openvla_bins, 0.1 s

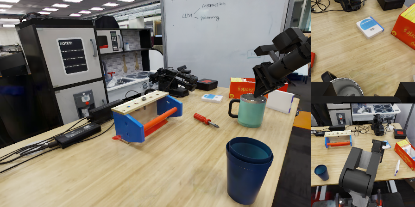R 411 -34 667, -29 39 87, 90 -20 38, 35. Camera 342, -5 -93 -36

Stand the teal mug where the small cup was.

128 129 128 127 128 128 123
